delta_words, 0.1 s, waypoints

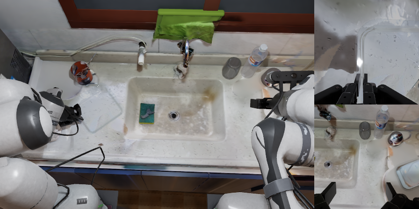R 360 782 347, 2 89 45, 100 -2 -1, 88. L -381 1131 420, 36 93 11, 73 -36 58, 9. Camera 1171, -1 92 40, 100 1 0

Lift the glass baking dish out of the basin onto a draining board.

L left 5 up 1 away 4 tipaway 2 cw 1 tipleft 1 close 9
